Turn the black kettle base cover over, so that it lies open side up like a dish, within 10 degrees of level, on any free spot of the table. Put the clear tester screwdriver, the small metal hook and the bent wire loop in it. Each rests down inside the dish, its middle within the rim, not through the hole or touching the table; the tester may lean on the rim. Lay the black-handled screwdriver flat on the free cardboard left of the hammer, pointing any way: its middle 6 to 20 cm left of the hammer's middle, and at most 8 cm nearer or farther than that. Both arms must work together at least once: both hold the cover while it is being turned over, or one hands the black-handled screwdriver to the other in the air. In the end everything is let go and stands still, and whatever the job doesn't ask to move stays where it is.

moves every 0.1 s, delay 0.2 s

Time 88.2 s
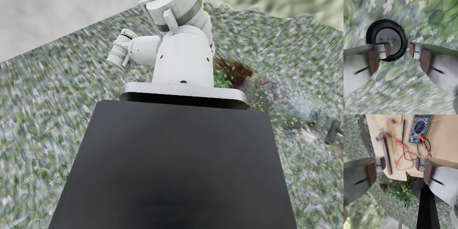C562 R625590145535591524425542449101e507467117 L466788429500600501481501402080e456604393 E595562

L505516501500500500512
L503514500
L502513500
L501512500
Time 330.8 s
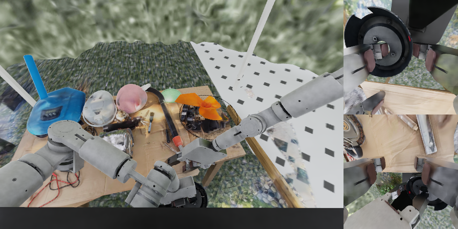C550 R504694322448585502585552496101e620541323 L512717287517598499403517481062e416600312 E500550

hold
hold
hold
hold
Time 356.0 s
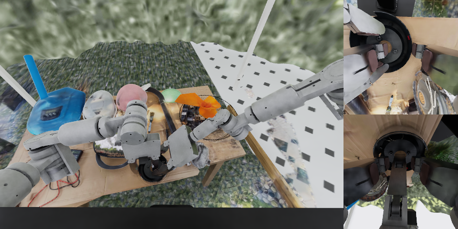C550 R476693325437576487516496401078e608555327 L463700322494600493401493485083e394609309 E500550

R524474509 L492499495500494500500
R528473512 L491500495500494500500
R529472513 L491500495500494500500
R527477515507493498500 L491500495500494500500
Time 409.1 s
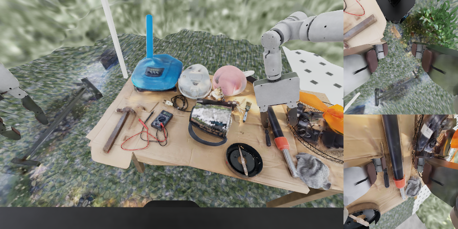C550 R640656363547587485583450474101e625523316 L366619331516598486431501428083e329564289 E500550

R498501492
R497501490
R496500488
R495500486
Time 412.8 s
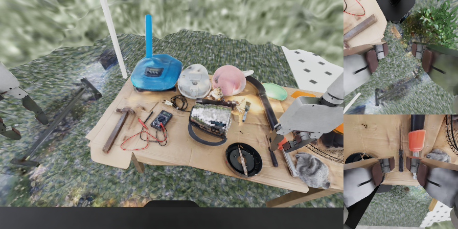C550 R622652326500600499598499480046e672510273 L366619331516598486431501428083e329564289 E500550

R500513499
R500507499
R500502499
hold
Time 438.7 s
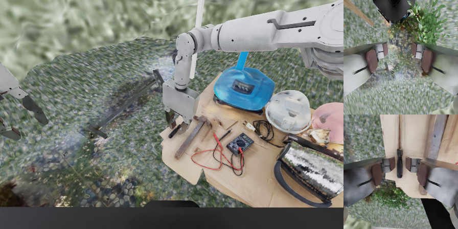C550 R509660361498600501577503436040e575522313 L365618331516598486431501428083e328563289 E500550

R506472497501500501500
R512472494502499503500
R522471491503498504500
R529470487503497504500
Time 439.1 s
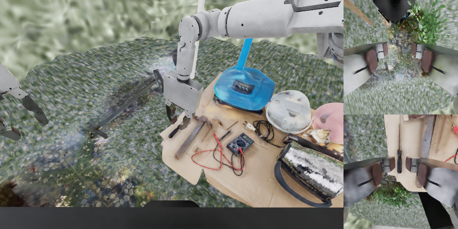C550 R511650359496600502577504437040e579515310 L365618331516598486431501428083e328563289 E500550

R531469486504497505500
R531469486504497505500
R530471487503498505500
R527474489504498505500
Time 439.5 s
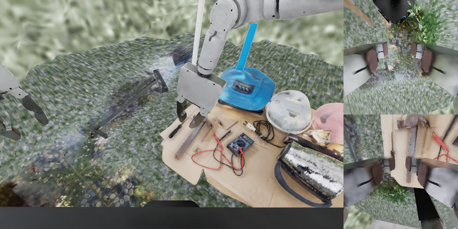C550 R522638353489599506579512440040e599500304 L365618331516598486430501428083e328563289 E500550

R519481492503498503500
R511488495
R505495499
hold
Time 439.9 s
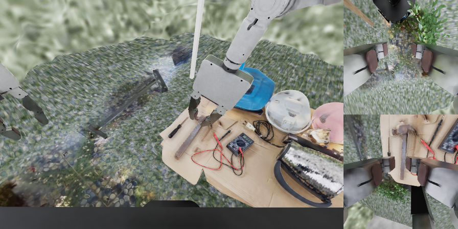C550 R532628349484598510580519443040e615492296 L365618331516598486430501428083e328563289 E500550

hold
hold
hold
hold
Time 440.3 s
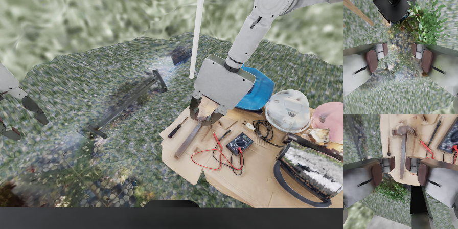C550 R532627349483598510580519443040e616491296 L365618331516598486430501428083e328563289 E500550

hold
hold
hold
hold
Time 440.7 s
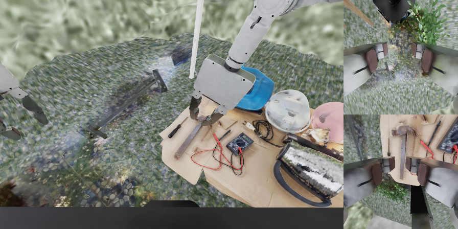C550 R532627349483598510580519443040e616491296 L365618331516598486430501428083e328563289 E500550

hold
hold
hold
hold
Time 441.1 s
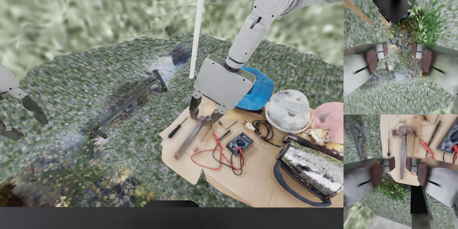C550 R532627349484598510580519443040e616491296 L365618331516598486430501428083e328563289 E500550

done
